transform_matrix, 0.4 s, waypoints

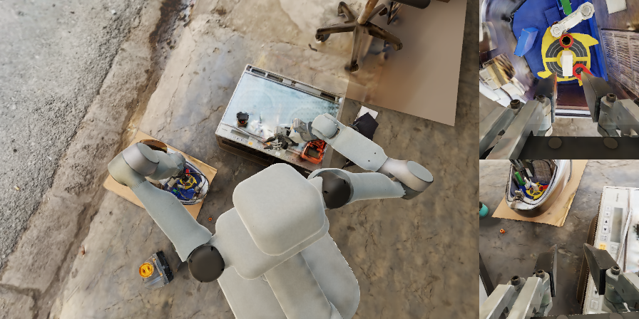R 301 -206 383, 33 63 -70, 82 -56 -12, 30. L 404 211 168, 0 0 -100, 96 29 0, 26. Camera 23 89 1531, 23 -13 -96, -49 -87 0
right matrix: 0.466 0.820 0.331 0.301 0.536 -0.559 0.632 -0.206 0.704 -0.117 -0.701 0.383; gripper: 0.030
left matrix: -0.293 0.956 0.000 0.404 0.956 0.293 0.002 0.211 0.002 0.001 -1.000 0.168; gripper: 0.026

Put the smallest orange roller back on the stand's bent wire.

right matrix: 0.495 0.783 0.376 0.311 0.514 -0.613 0.600 -0.258 0.700 -0.105 -0.706 0.398
left matrix: -0.295 0.956 0.001 0.404 0.956 0.295 0.002 0.211 0.002 0.001 -1.000 0.168
